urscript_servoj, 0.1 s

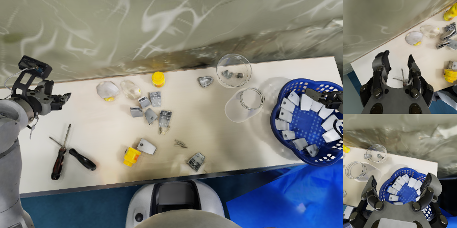R joints -91 -36 126 -117 -21 -10 69, 445 -424 231, 79 21 -58, 27 -96 1, 121. L joints 72 -45 -103 -115 34 -12 -87, 453 371 179, 59 -16 -79, -37 -92 -9, 46. Camera 233 27 797, 22 -1 -97, -2 -100 0
servoj([-1.5887, -0.6287, 2.1927, -2.0463, -0.3747, -0.1667, 1.2106]) # right
rq_move(0) # right
servoj([1.2597, -0.7898, -1.8059, -2.0092, 0.6014, -0.2131, -1.5123]) # left
rq_move(158) # left

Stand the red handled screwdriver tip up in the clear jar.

servoj([-1.5958, -0.6222, 2.1941, -2.0449, -0.3729, -0.1638, 1.2082]) # right
servoj([1.3493, -0.6013, -1.7429, -1.9937, 0.4756, -0.0701, -1.5235]) # left
rq_move(182) # left
